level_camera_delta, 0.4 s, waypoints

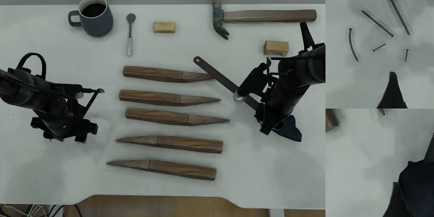R 231 780 324, 0 100 0, 53 0 85, 46. L -240 787 284, 0 100 0, 99 0 -12, 49. Camera 842, -3 91 41, 100 3 0

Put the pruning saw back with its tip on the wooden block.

R522499511500581502455 L500500500500500500499
